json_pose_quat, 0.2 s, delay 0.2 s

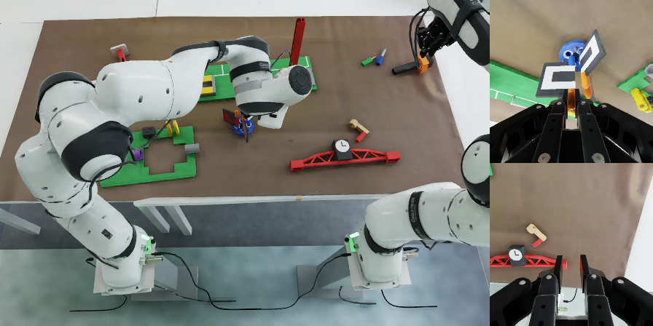R 443 -509 319, 0 0 -100, 8 -100 0, 22. L 379 -7 146, 37 32 -87, -63 77 1, 11. Camera -249 16 1089, 42 0 -91, -2 -100 -1
{"right": {"position": [0.443, -0.509, 0.319], "rotation": [0.001, 0.999, 0.038, -0.001], "gripper": 0.022}, "left": {"position": [0.379, -0.007, 0.146], "rotation": [0.234, -0.324, 0.912, 0.091], "gripper": 0.011}}

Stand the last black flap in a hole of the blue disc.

{"right": {"rotation": [0.002, 0.999, 0.038, -0.001], "gripper": 0.023}, "left": {"position": [0.386, -0.009, 0.151], "rotation": [0.242, -0.323, 0.911, 0.087], "gripper": 0.000}}
